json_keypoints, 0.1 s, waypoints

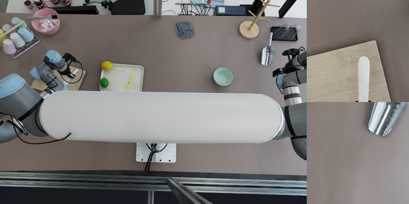R 411 -787 193, 2 6 -100, 20 -98 -6, 87. L 428 600 83, 0 0 -100, -52 -85 0, 13. Camera -163 19 1561, 27 0 -96, 1 -100 0
{"right": {"points": [408.4, -793.8, 313.2, 400.2, -734.1, 196.4, 421.1, -839.0, 190.4]}, "left": {"points": [428.5, 600.7, 203.0, 419.8, 586.1, 83.1, 437.1, 614.5, 83.0]}}

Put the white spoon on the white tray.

{"left": {"points": [427.6, 600.6, 205.7, 422.3, 591.6, 85.8, 432.7, 608.7, 85.7]}}
